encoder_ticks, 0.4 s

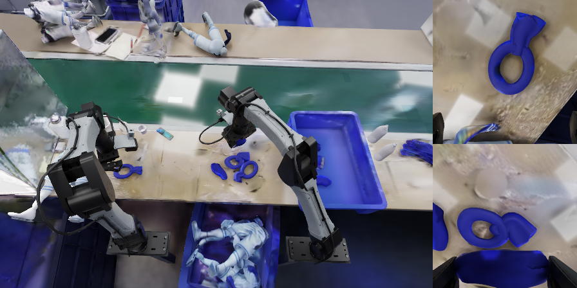R joints 37 139 138 -89 0 -2, 371 -28 117, 0 0 -100, 63 -78 0, 68. L joints 23 97 75 -67 0 89, 279 430 114, 0 1 -100, -91 -40 -1, 97. Camera -107 48 922, 50 1 -87, 3 -100 1
2471,3634,3619,1039,2048,2027,68,2309,3153,2897,1284,2044,3063,97

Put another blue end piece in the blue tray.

2463,3587,3543,1065,2051,2037,27,2309,3153,2897,1284,2044,3063,98
